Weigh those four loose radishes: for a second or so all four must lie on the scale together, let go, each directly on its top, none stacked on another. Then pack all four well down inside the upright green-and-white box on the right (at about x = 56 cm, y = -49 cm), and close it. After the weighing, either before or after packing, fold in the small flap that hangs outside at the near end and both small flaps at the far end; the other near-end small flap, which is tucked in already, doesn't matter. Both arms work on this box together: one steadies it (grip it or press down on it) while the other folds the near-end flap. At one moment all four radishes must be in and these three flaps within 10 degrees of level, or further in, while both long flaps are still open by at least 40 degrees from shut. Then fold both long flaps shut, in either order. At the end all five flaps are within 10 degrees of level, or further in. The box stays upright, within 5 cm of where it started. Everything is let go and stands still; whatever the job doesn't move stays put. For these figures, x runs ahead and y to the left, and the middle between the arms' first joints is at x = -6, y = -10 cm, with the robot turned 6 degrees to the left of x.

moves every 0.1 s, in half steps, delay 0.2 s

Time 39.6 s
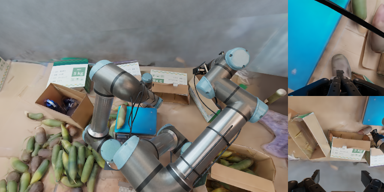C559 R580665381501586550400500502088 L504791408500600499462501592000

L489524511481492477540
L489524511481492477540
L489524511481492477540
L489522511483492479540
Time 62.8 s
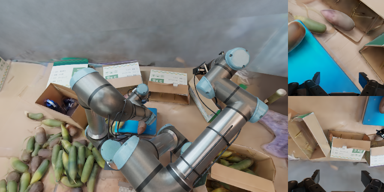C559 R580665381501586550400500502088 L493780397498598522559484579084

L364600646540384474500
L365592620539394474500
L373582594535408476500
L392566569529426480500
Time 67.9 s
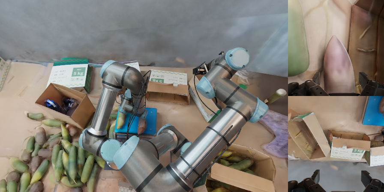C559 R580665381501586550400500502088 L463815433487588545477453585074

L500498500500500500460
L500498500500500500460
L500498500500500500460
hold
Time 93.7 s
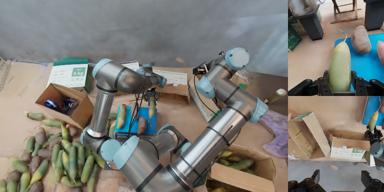C559 R580665381501586550400500502088 L517778388515569429403523502051

L500540500
L500540500
L500544500
L500538500
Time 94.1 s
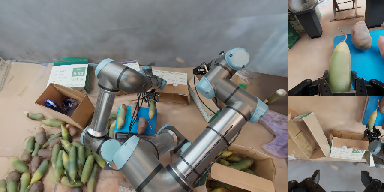C559 R580665381501586550400500502088 L516783388515569429403523502051

L500534500
L500530500
L500522500500500500518
L500514500500500500518
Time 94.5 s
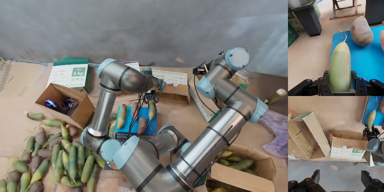C559 R580665381501586550400500502088 L516788388515569429403523502051

L500508500500500500518
L500504500500500500518
L500502500500500500518
hold
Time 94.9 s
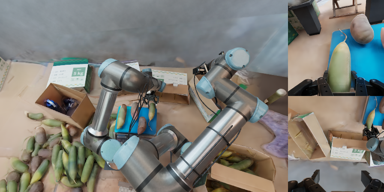C559 R580665381501586550400500502088 L517790388515569429403523502065

hold
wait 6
L500452502
L500406502
L488374501502496502460
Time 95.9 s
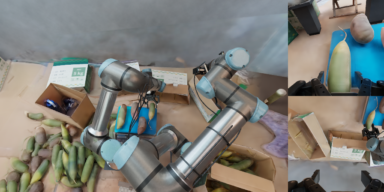C559 R580665381501586550400500502088 L516790388515569429403523502069

L474356500504492504460
L444368495509478512460
L413384489511466517490
L415412489511466517460
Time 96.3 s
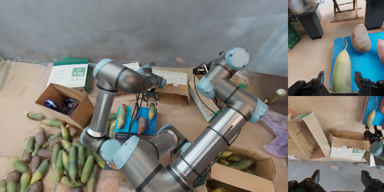C559 R580665381501586550400500502088 L515775388516569430402522500059

L423436491511468515460
L437456492509474513472
L447466493509478512472
L452472495507480510477
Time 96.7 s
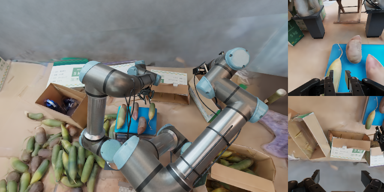C559 R580665381501586550400500502088 L505764387520574435402515488023

L456474497506482508490
L460476496506484508500
L460476496506484508500
L460476496506484508500
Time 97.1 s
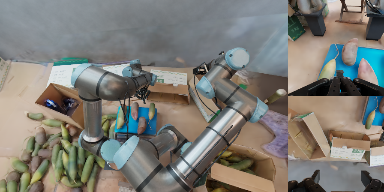C559 R580665381501586550400500502088 L499761386522576439403512480001

L458476497506484508500
L458476497504484508500
L458476497504484508500
L458476497504484508500
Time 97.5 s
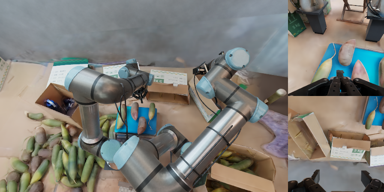C559 R580665381501586550400500502088 L494758385523579443404509474001

L460478496506484508500
L460476496506484508500
L460476496506484508500
L460476496506484508500
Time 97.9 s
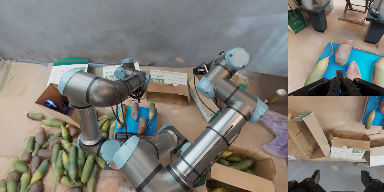C559 R580665381501586550400500502088 L489755385524580446406507468001

L458476497507484510500
L458476497507484510500
L458476497507482510500
L460478496506484508500
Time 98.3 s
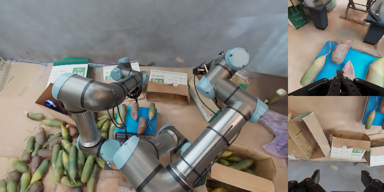C559 R580665381501586550400500502088 L484753384525583449408504462001

L460478496504484508500
L460476496504484508500
L460476496504484508500
L458476495506484508500
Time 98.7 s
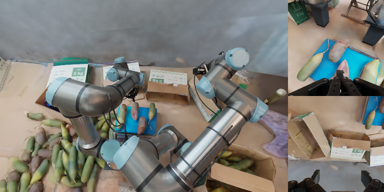C559 R580665381501586550400500502088 L479750384525585453410502456001

L458476495506484508500
L458476495506482508500
L460476496506484508500
L460476496506484508500
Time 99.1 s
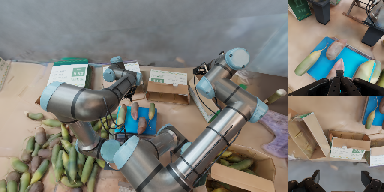C559 R580665381501586550400500502088 L474747383525586457413500450001

L460476496506484508500
L458476497506484508500
L458476497505484510500
L458476497505484510500
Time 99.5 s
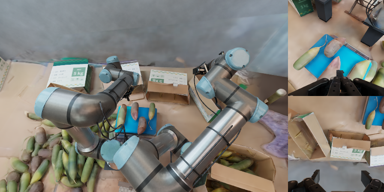C559 R580665381501586550400500502088 L469744383525588461417499444001

L458476495505482510500
L460478496504484508500
L460478494506484508500
L460478496506484508500
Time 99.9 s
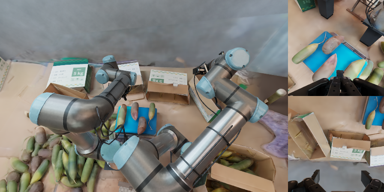C559 R580665381501586550400500502088 L464741382524590464421497438001

L458476495506484508500
L458476497506484508500
L456476495506484508500
L456476495504482508500
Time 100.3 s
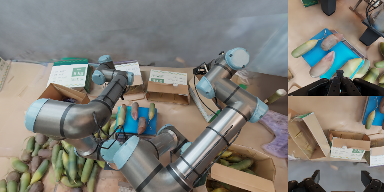C559 R580665381501586550400500502088 L460739382524592468426496433001

L460476494504484508500
L460476496504484508500
L460476496504484508500
L458476497507484510500
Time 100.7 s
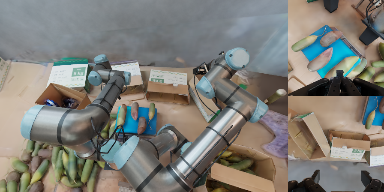C559 R580665381501586550400500502088 L454736381523593471430495428001

L458476497507484510500
L458476495507484510500
L458476495506482508500
L460478494504484508500
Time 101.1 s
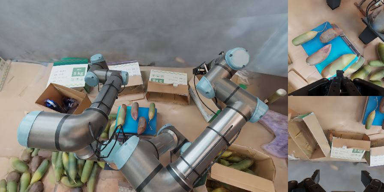C559 R580665381501586550400500502088 L449733381521595475436494424001

L460476494504484508500
L458476495504484508500
L458476497506484508500
L458474497506484508500
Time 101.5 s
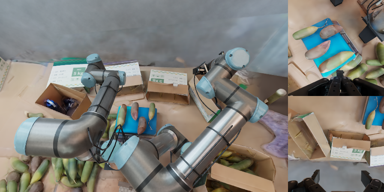C559 R580665381501586550400500502088 L445730380519596478441494419001

L456474497506484508500
L456474497507482510500
L460476496506484508500
L460476496506484508500
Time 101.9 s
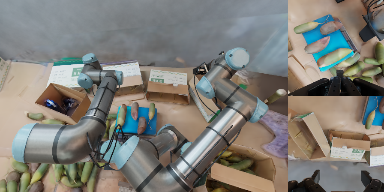C559 R580665381501586550400500502088 L439727379517597482447494416001

L460476496506484508500
L458474497506484508500
L458474497507484510500
L456474497507484510500
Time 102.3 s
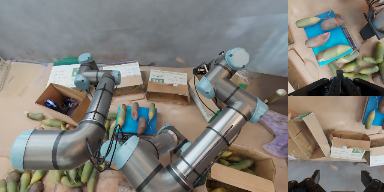C559 R580665381501586550400500502088 L434725379515598485453494412001

L456474497507482510500
L460476496504484508500
L460474496504484508500
L460474496504484508500
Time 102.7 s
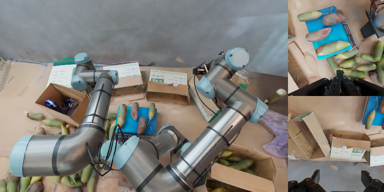C559 R580665381501586550400500502088 L429722378512599489459495409001

L458474497506484508500
L456474497506484508500
L456474497506484508500
L458476497506484508500
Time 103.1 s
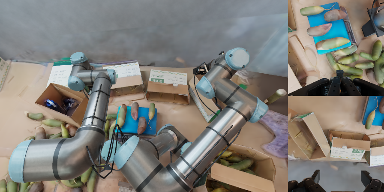C559 R580665381501586550400500502088 L424719377510599491466495406001

L460476498506484508500
L470480498504488506500
L472482500504488506500
L474484500504490506500
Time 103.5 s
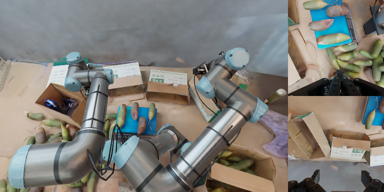C559 R580665381501586550400500502088 L419716377507600494472496404001

L474484500504490506500
L476484499504490506500
L476484499504492504500
L478486499502492504500
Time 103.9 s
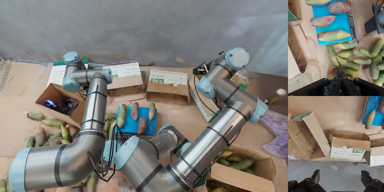C559 R580665381501586550400500502088 L416715377505600496476497403001

L480488499502492504500
L482488499502494504500
L484490499502494504500
L486490499502494504500
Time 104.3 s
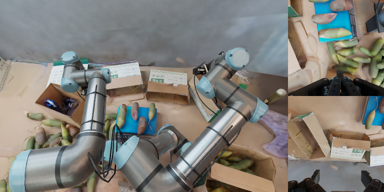C559 R580665381501586550400500502088 L414713376503600497479498402001

L488490501502494502500
L488492501
L490492501
L490492501502496502500
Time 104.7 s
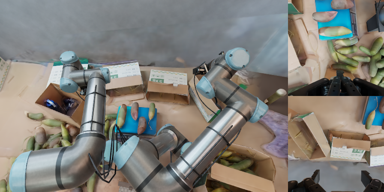C559 R580665381501586550400500502088 L412712376502600498481498402001

L490494501
L492494500
L492494500
L492494500502496502500
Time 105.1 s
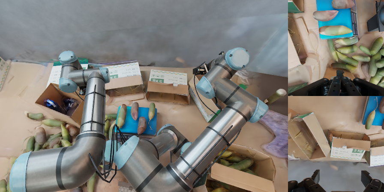C559 R580665381501586550400500502088 L411712376502600498483499402001

L492494500
L492494500
L492494500
L492494500502496502500
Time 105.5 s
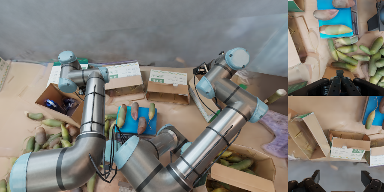C559 R580665381501586550400500502088 L410711376501600499484499401001

L492494500
L492494500
L494494502
L496496502
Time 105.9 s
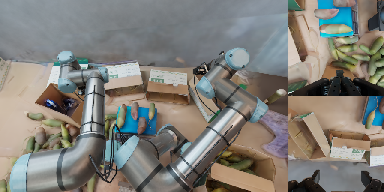C559 R580665381501586550400500502088 L410711376501600499485499401001

L498496502
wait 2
R500502502
R498508506498494498500
R499518512498486494500
R497532520495474490500
R494546528493464486500
